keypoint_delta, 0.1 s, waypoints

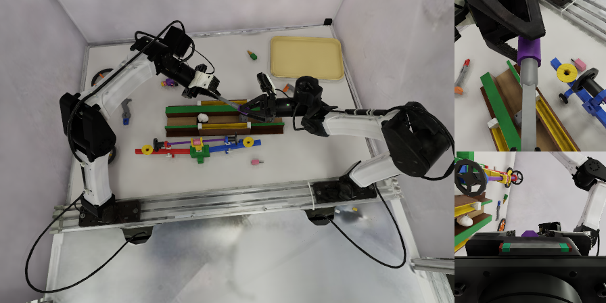R 42 672 391, -99 12 0, -11 -96 -25, 41. L -45 665 437, 78 59 -23, -46 28 -84, 10. Camera 885, -1 93 36, 100 2 0

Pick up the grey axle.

R500500500495461490505539510 L500499500503498509494504492
